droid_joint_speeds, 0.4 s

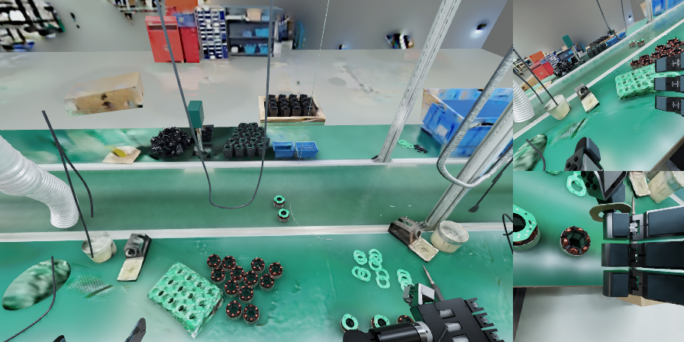R joints 87 -91 -101 -68 92 -111 -56, 299 -468 81, 29 4 -95, 46 87 18, 0, tips -113 -76 121, -81 -75 109, -58 -93 109, -36 -110 102. L joints -9 -65 -157 134 -116 -81 -16, 218 409 141, 89 29 -35, 30 -95 -3, 114, tips -111 41 144, -161 175 130, -136 197 130, -109 215 122. Torso joints 30. Base. Camera 41 2 819, 75 0 -66, 0 -100 0

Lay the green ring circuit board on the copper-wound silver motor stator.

[-0.10, -0.02, -0.11, -0.06, -0.03, 0.06, 0.08, 1.00, 0.000, 0.000, 0.000, 0.000, 0.000, 0.000, 0.000, 0.000, 0.000, 0.000, 0.000, 0.000, 0.00, 0.00, 0.00, 0.00, 0.00, 0.00, 0.00, 0.00, 0.000, 0.000, 0.000, 0.000, 0.000, 0.000, 0.000, 0.000, 0.000, 0.000, 0.000, 0.000, 0.000, 0.000, 0.000, -0.002]
